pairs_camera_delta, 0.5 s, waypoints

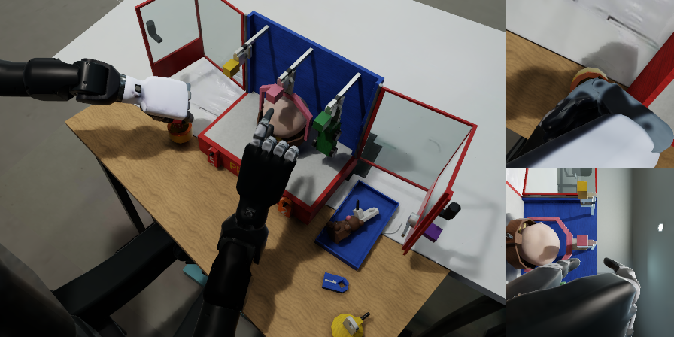R 29 -80 725, 16 -84 52, -1 -53 -85, 33, tips -22 104 164, -24 157 181, -27 98 112, -47 103 114, -63 103 107. L -171 -107 974, 1 54 84, 99 8 -7, 19, tips 48 112 157, 49 156 161, 42 111 102, 62 113 95, 78 117 89. Camera 821, 0 -54 -84

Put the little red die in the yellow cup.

R: position x=+0 y=+0 z=+0 grip=+5 thumb thumb_x=+0 thumb_y=+1 thumb_z=+0 index index_x=+0 index_y=+0 index_z=+0 little little_x=+0 little_y=+0 little_z=+0 | L: position x=+1 y=+2 z=+3 rotation rx=-0.2 ry=+0.0 rz=+0.6 grip=-19
